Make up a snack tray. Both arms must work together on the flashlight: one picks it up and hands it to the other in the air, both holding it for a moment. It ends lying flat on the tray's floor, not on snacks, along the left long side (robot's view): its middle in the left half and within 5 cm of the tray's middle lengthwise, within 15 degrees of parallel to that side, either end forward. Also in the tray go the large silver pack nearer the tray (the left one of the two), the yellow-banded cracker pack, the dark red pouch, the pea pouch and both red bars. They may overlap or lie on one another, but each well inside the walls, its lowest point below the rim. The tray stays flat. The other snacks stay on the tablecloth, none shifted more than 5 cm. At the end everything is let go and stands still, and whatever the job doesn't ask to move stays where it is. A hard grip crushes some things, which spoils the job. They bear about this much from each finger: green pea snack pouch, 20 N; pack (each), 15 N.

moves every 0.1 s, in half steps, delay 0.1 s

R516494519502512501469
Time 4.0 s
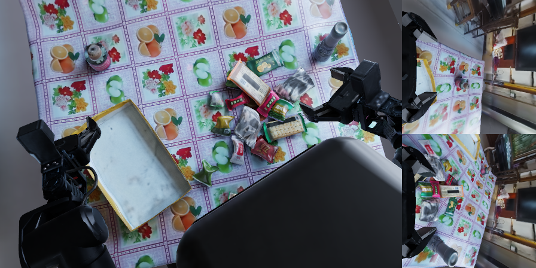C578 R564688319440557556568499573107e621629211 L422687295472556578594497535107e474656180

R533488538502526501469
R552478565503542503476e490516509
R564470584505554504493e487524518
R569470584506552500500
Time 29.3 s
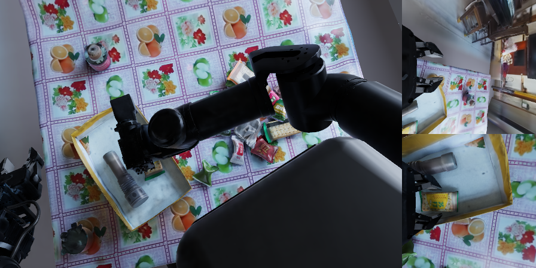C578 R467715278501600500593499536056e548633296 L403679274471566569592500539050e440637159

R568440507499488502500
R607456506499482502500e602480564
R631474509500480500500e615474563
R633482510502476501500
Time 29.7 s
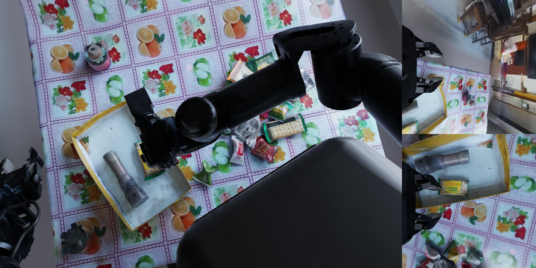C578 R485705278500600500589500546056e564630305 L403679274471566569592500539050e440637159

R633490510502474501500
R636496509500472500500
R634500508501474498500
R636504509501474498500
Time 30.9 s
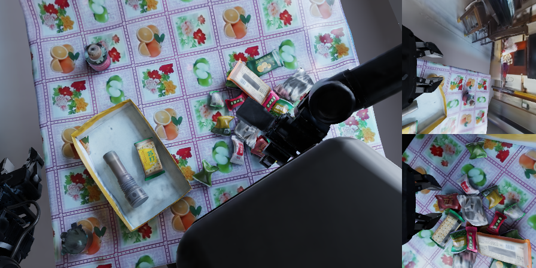C578 R547712282500600500563500578056e612613309 L403679274471566569592500539050e440637159

R503510497
R501504496
hold
hold
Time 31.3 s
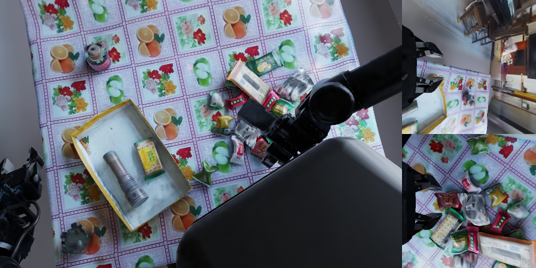C578 R548714282500600500563500578056e612613309 L403679274471566569592500539050e440637159

R501506498
R501510498
R501514498
R501514498
R501512498
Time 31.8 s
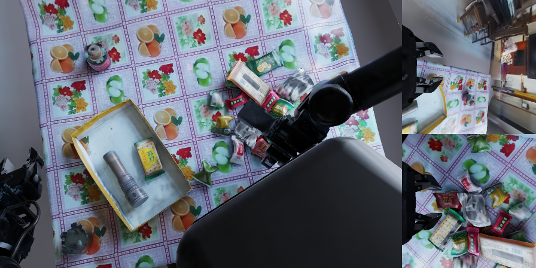C578 R548716281500600500562500578056e612614308 L403679274471566569592500539050e440637159

R501512498
R501514498
R501514498
R501512498
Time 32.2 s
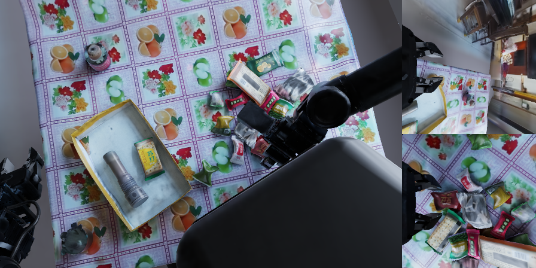C578 R548718281500600500563500578056e611615308 L403679274471566569592500539050e440637159

R501512498
R501512498
R501514498500498500500
R501514498
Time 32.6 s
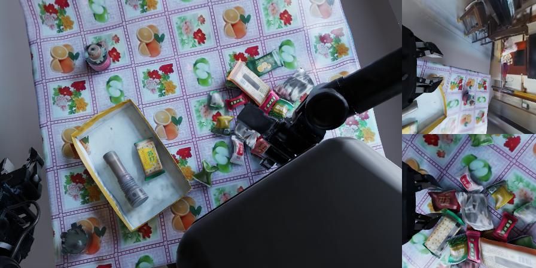C578 R548720281500600500562500578056e610616308 L403679274471566569592500539050e440637159

R501512498
R501506498
hold
hold
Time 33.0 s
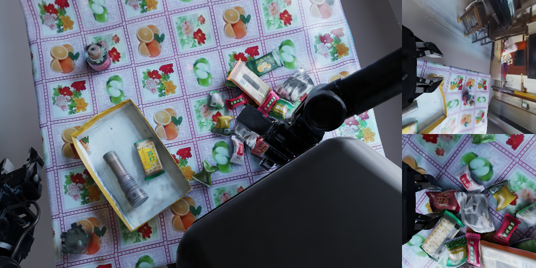C578 R548722281500600500562500579056e610617308 L403679274471566569592500539050e440637159

hold
R501502498500500500495
R500502500500500500495
R500500500500500500494
R500500500500500500494
R500500500500500500494
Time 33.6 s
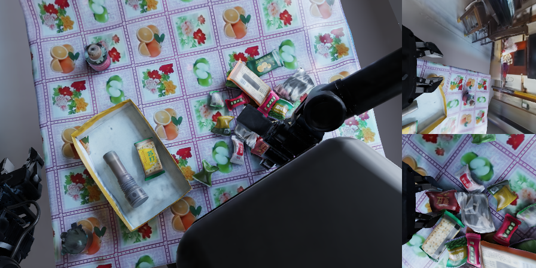C578 R548722281500600500562500579050e610617308 L403679274471566569592500539050e440637159

R500500500500500500494
R500500500500500500494
R500500500500500500494
R500500500500500500494
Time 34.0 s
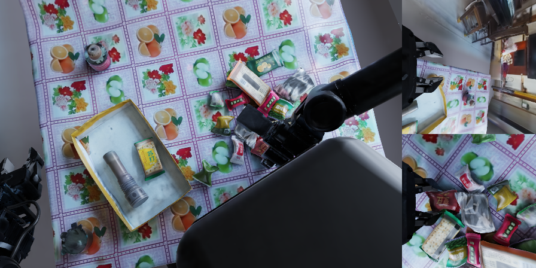C578 R548722281500600500562500579043e610617308 L403679274471566569592500539050e440637159

R500500500500500500494
R500500500500500500494
R500500500500500500494
R500500500500500500495
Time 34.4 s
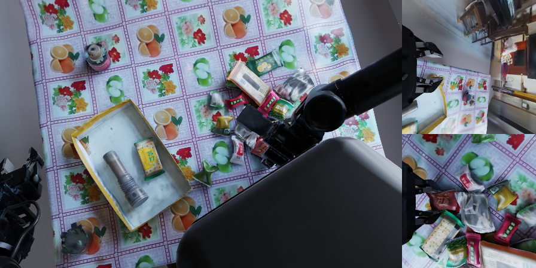C578 R548722281500600500562500579040e610617308 L403679274471566569592500539050e440637159

R500500500500500500495
R500500500500500500507
hold
hold
hold
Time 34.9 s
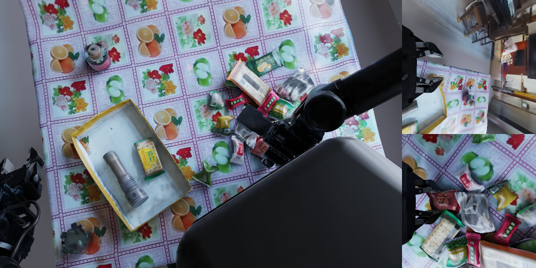C578 R548722281500600500562500579040e610617308 L403679274471566569592500539050e440637159

R500492500
R500484500
R491460496
R478440496500504500500
R444428485501508503500
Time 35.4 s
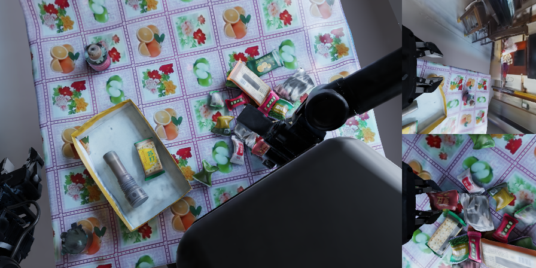C578 R547715279501600499563500578040e609617309 L403679274471566569592500539050e440637159

R417428475501510503500
R386438457500510504500
R370450453500512504500
R363466444499512504500e390564490
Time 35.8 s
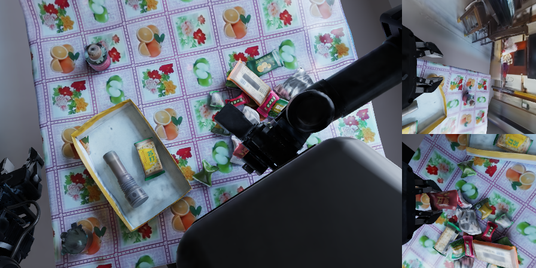C578 R527703273501600501570499572040e597621310 L403679274471566569592500539050e440637159

R363480444499514502500e381562481
R363492439497514503500
R363498439497514503500
R368514443497514501500
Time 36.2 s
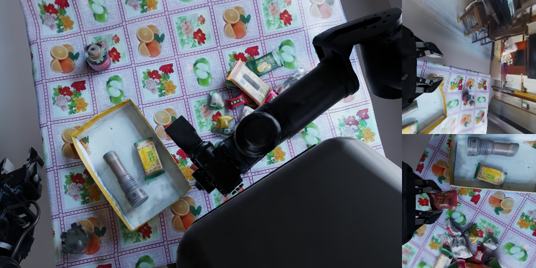C578 R501701263500600501577499563040e574631305 L403679274471566569592500539050e440637159

R368528441500512500500e367516451
R403550457500508500500e394506458
R433564473502502501500
R475568493
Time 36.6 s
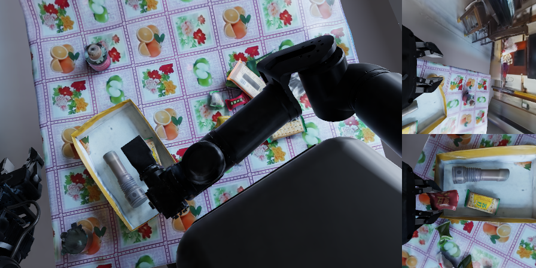C578 R480710254500600500581500558040e554635297 L403679274471566569592500539050e440637159

R493558495
R503542499
R503528499
R501516498
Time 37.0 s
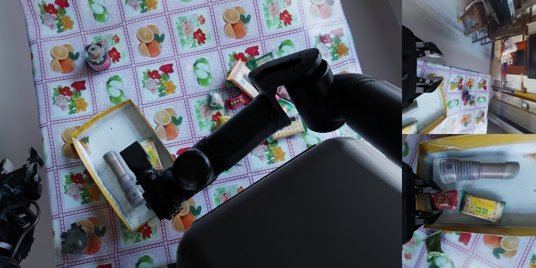C578 R479719254500600500581500558040e551637293 L403679274471566569592500539050e440637159

R503510499
R500504500
Re493494506
Re493492506
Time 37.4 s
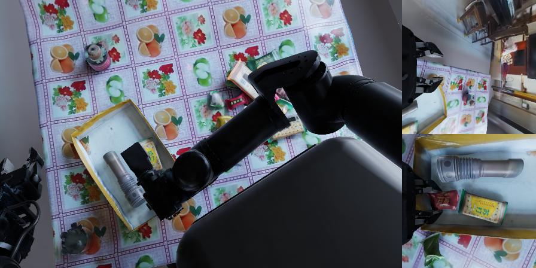C578 R479720253500600500581500558040e550637293 L403679274471566569592500539051e440637159

hold
hold
hold
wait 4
R501500498500502500532
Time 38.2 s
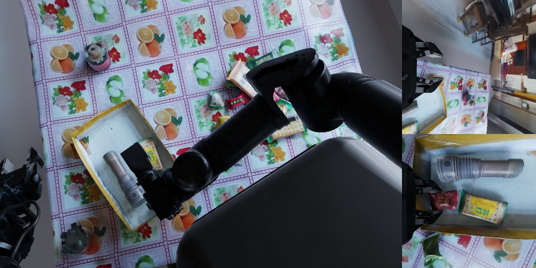C578 R479720254500600501581499559040e550636293 L403679274471566569592500539051e440637159

R501500498500502500532
R501502498498500499523
R503502499498500499507
hold
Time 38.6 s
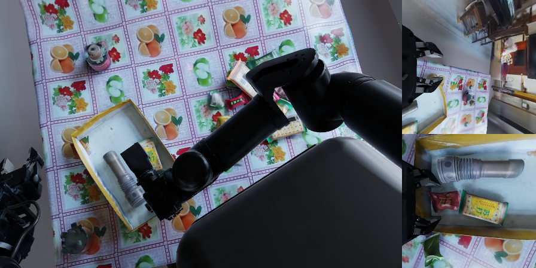C578 R479720254500600500581500558071e550636293 L403679274471566569592500539051e440637159

hold
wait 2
R499486502
R500470500
R509444510502506501500
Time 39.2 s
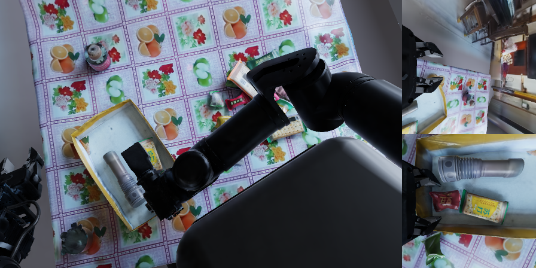C578 R480718253501600500581499558071e552636295 L403679274471566569592500539051e440637159

R517428522501512503500
R550438549499528502500
R581454574499544502500
R602476586500554500500e620484545
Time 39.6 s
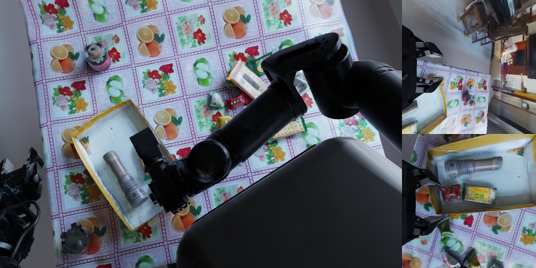C578 R489705263500600501591500541071e564634301 L403679274471566569592500539051e440637159

R606488581498560499500e618478534
R605496583499562497500
R605500583501564498500
R604510580500562500500
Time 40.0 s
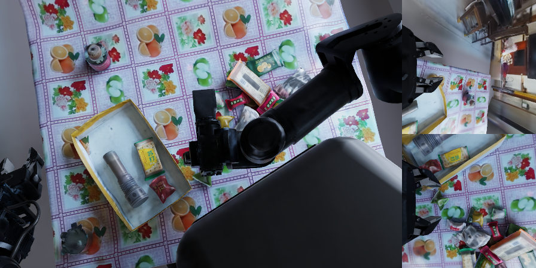C578 R509704280500600501600500496071e587631305 L403679274471566569592500539051e440637159

R605516578498560499500
R597526571499548497500
R582532561501538498500
R557536541499526497500
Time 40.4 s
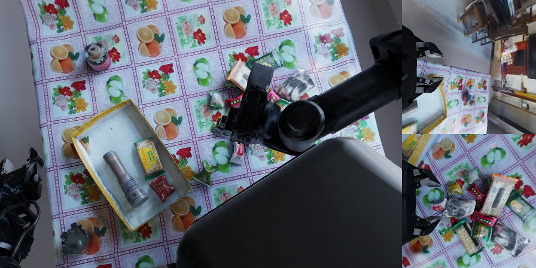C578 R527708295499600500592501462071e604627303 L403679274471566569592500539051e440637159

R537540527499516497500
R517530513500508500500
R509520504
R503508499
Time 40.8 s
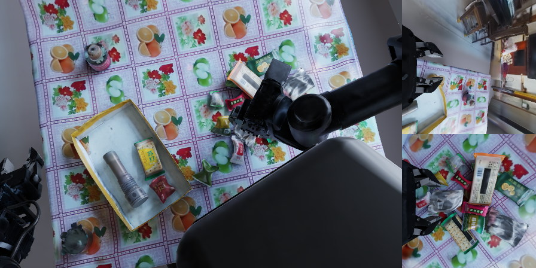C578 R532714298500600500589500455071e608627302 L403679274471566569592500539051e440637159

hold
hold
hold
R499506497
R501510498
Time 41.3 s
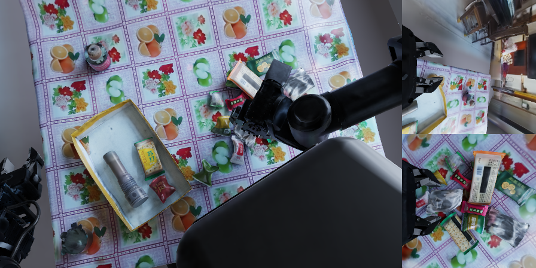C578 R532714298500600500589500455071e608627302 L403679274471566569592500539051e440637159

R501514498
R501514498
R501514498
R501514498
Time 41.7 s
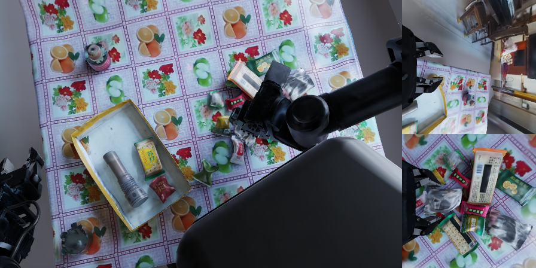C578 R532717298500600500589500455071e608628301 L403679274471566569592500539051e440637159

R501514498
R499512497500502500500
R501512498
R501514498
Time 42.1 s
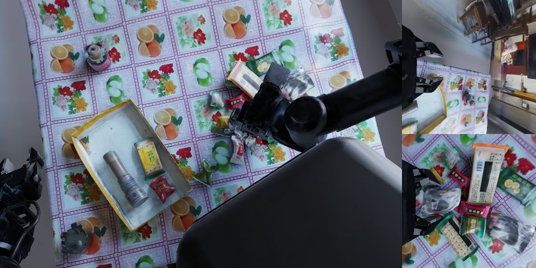C578 R532719298500600500589500454071e607628301 L403679274471566569592500539051e440637159

R501514498
R501514496
R501514496
R501514496
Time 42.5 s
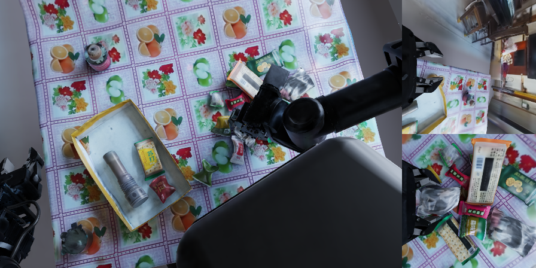C578 R532721298500600501589500454071e607629300 L403679274471566569592500539051e440637159

R499510497
R501506498
hold
hold
